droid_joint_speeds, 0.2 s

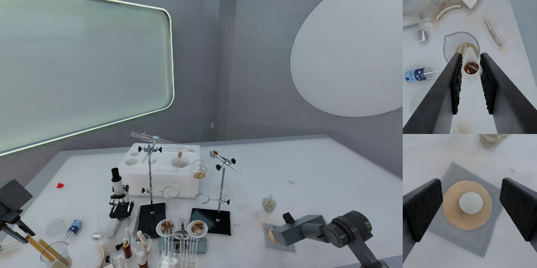R joints 132 -66 -116 -93 26 81 4, 610 -327 83, 67 7 -74, 30 -94 18, 55. L joints -120 -22 121 -104 -90 84 75, 443 569 205, 4 -36 -93, -98 14 -10, 17. Torso joints 245. Base. Camera 49 4 779, 90 2 -44, 3 -100 1

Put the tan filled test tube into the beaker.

[0.00, 0.00, 0.00, 0.00, 0.00, 0.00, 0.00, 0.43, 0.08, -0.05, 0.04, 0.00, 0.08, -0.08, 0.00, 0.86, 0.000, 0.000, 0.000, 0.00]
